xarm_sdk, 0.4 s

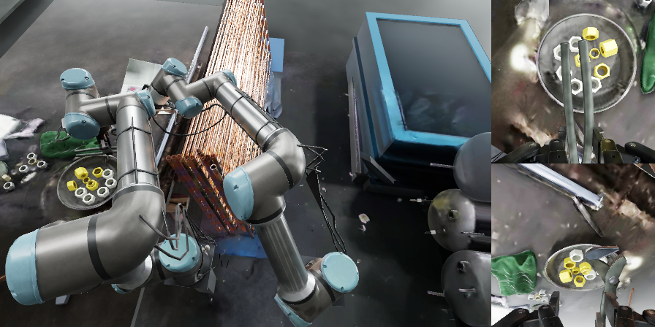R 409 519 243, -33 61 -72, -89 -45 4, 54. L 319 583 234, -7 12 -99, 87 50 0, 31. Camera -164 45 1037, 51 4 -86, 11 -99 2
right.set_servo_cartesian([409.2, 519.1, 242.6, 177.0, 43.8, -65.4])
right.set_gripper_position(526)
left.set_servo_cartesian([319.1, 582.9, 234.4, -180.0, -7.8, 120.0])
left.set_gripper_position(306)

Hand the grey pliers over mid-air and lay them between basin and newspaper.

right.set_gripper_position(530)
left.set_servo_cartesian([373.6, 586.2, 243.8, -180.2, -10.0, 120.1])
left.set_gripper_position(0)
